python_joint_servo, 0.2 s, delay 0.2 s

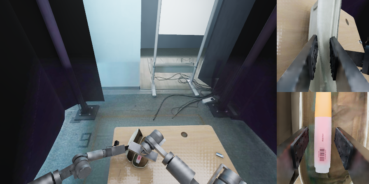R joints 131 -102 -133 -58 7 78 67, 474 -20 35, 36 6 -93, -36 -91 -19, 36. L joints -93 -78 144 -88 -24 21 -40, 493 56 83, 46 -75 -49, -26 -63 73, 13. Torso joints 215. Base. Camera 58 1 906, 77 -1 -63, -1 -100 0
right.servo_j([2.280, -1.782, -2.324, -1.004, 0.129, 1.357, 1.170])
right.gripper.move(0.036)
left.servo_j([-1.631, -1.370, 2.516, -1.541, -0.413, 0.363, -0.706])
left.gripper.move(0.013)
torso.move(0.215)
base.move(0.000, 0.000, 0.000)

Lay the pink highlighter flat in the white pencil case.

right.servo_j([2.279, -1.771, -2.311, -1.094, 0.132, 1.438, 1.168])
left.gripper.move(0.009)
